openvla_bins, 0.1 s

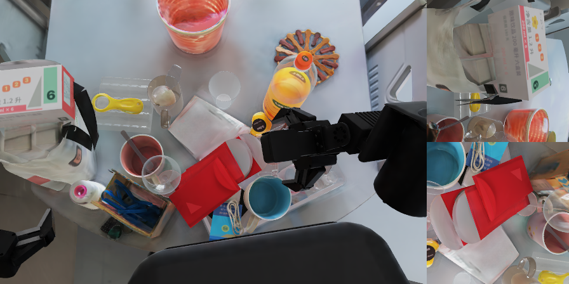R 124 20 713, -43 16 89, -15 -98 10, 107. L -326 105 634, 9 -63 77, 99 11 -3, 107. Camera 898, 0 -23 -97

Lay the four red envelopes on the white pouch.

124 130 130 130 127 122 255 128 128 128 128 128 128 255
